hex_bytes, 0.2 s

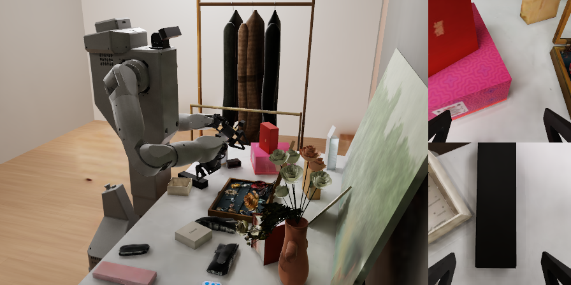R -52 821 1764, -38 87 32, 65 1 76, 82. L 168 732 1956, 76 58 -29, -35 -2 -94, 89. Camera 888, 0 34 94, 100 0 0

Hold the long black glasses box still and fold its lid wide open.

77C7CC8A380080080016F80080080080080080001C
